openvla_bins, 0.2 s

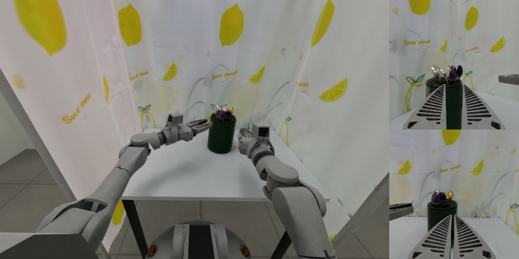R 216 5 706, 0 -38 93, 100 1 0, 2. L 64 -33 786, 83 -28 49, 56 41 -72, 35. Base. Camera 591, 0 -86 -50

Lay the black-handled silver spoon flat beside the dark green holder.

128 128 128 128 128 128 5 128 128 128 128 128 128 74 136 128 128
